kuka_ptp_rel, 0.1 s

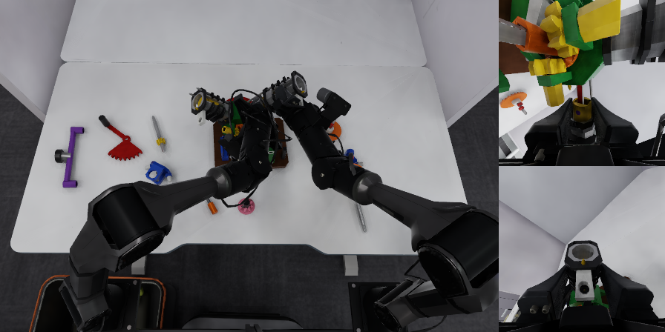R joints 34 97 -49 26 -34 26, 434 -93 228, 92 31 -23, 6 -70 -71, 54. L joints -51 120 -79 -83 -42 -71, 437 -33 178, 92 -12 -38, 37 60 71, 32. Camera -1 3 849, 39 -1 -92, 1 -100 2

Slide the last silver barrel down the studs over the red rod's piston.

R: PTP_REL {A1 -0.02, A2 0.02, A3 0.02, A4 -0.05, A5 -0.04, A6 0.06}
R: GRIP(12.9)
L: GRIP(27.1)
